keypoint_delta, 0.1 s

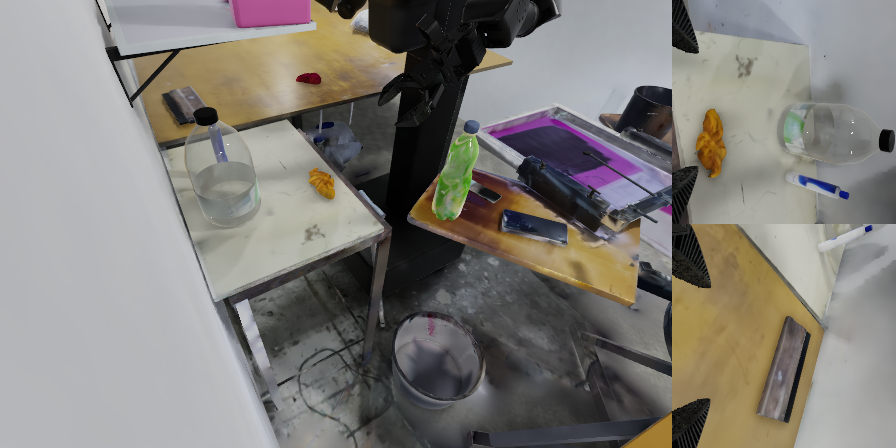R -342 405 1524, -42 58 -70, -85 2 53, 95. L 111 415 759, -76 61 -24, -33 -5 94, 95. Camera 645, 0 71 70, 100 0 0

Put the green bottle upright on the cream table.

L539499511505516461550520483
